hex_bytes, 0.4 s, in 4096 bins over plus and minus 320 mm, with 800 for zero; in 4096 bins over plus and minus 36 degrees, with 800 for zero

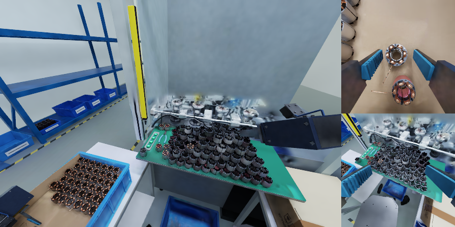R 244 202 247, -12 65 75, 99 0 15, 92. L -517 586 142, 46 88 -8, -18 1 -98, 52. Base. Camera 738, 0 51 86, 100 0 0

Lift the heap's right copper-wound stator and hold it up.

80080080080080080001598377C7277FC7AB537704800800800
